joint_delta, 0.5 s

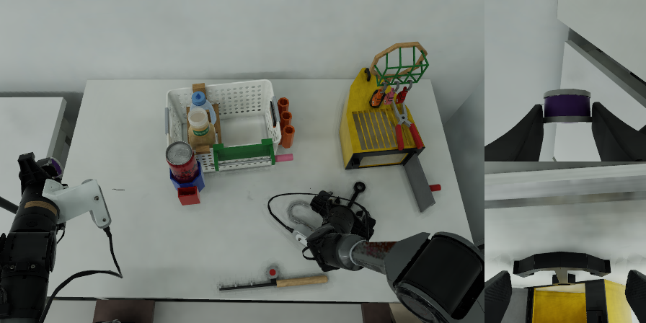R joints 47 106 -36 -77 46 -33, 298 -207 24, 62 -38 -69, 54 84 2, 86. L joints 9 51 -40 22 30 68, 273 383 257, 78 34 -53, -54 -8 -84, 36. Camera 3 14 854, 44 3 -90, 2 -100 -3

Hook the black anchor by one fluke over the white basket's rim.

R500511508492489512501 L500500500500500500489
